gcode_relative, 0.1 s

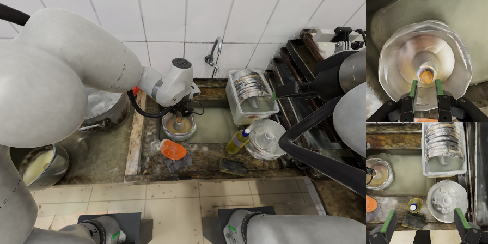R 351 -337 541, 49 1 -87, 2 -100 0, 91. L 511 -30 187, 1 0 -100, -31 -95 0, 33. Camera 73 1 864, 51 -6 -86, -4 -100 5

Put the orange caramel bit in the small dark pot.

T2 G91 G1 X0.0 Y0.1 Z-3.8 A-0.3 B0.4 C0.0 S33.7
